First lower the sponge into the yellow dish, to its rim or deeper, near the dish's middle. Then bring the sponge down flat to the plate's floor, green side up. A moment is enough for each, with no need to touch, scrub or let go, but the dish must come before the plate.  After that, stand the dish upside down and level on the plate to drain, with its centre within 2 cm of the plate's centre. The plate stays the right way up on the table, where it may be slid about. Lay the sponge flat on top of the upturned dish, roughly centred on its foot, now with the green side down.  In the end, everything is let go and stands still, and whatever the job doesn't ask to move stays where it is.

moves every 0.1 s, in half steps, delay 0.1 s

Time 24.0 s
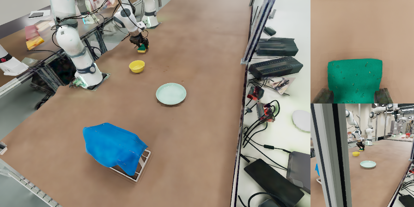C548 R451656556514591540595499469047e394507484

R489446445490486502490
R494450421486478501490
R488444388482472502490
R485458370484472502490
R490474379484476500490
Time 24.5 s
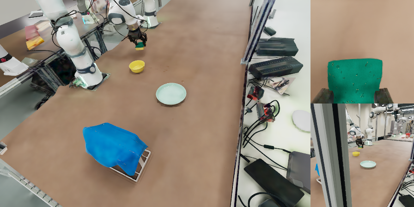C548 R449643533506595531599497490047e375497472

R490482379485476499490
R489478375485476499490
R489478375486476501490
R489480377484476500490
R490486379484474500490
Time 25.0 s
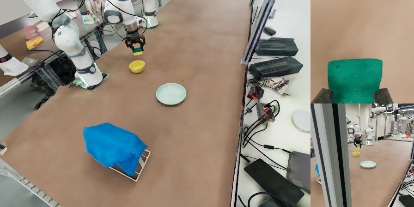C548 R447639501501598519599497513047e361495463

R490488379484472500490
R490494399484476500490
R493496417485478499490
R492500448490484500490
R496498464494492499490
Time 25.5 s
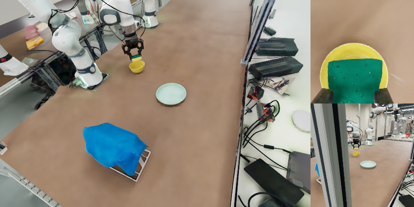C548 R445637478498600507594500534047e354495460

R499498486
R497498495
R497500497
hold
hold
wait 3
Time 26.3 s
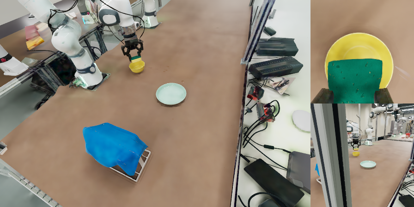C548 R445637476498600505593500536047e353495460

hold
hold
R496510509
R494520520
R492536527
R496546526
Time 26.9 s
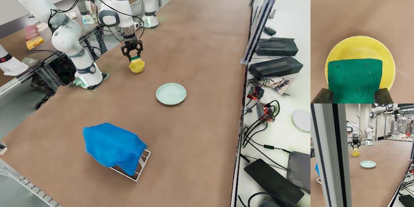C548 R443641479499600505593500536047e356495461

R497554515
R500556510
R503544503
R503532503
R503514503
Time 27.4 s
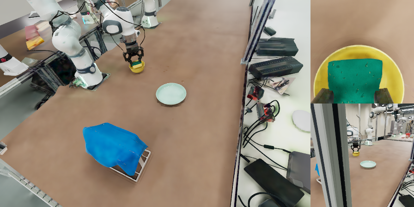C548 R443652480499600505593500536047e367495462

R501504504
R501482504
R500464502
R513434485504506501490
R527418465507514502490
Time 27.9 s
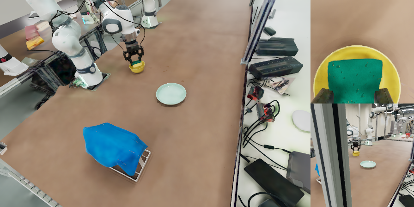C548 R444646480499600505594499534047e366495461

R554444432513522503490
R570482415517528502490
R580518403516528500490
R583520408516526500490
R580514415515524501490
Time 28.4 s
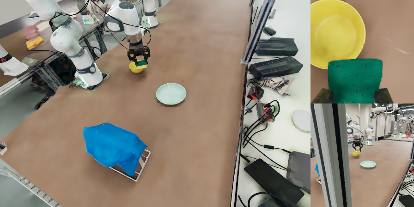C548 R462640458502598518600496509047e371496456

R580518411515522501490
R579522409513522501490
R582522411514522499490
R582518411514522499490
R581518409515524501490
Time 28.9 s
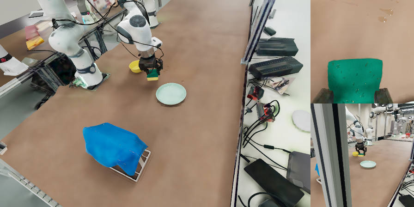C548 R482645433508596528599496486047e393502450

R580520411515524501490
R580520413516526500490
R567516428516524498490
R555510439514520499490
R537506466508514500490
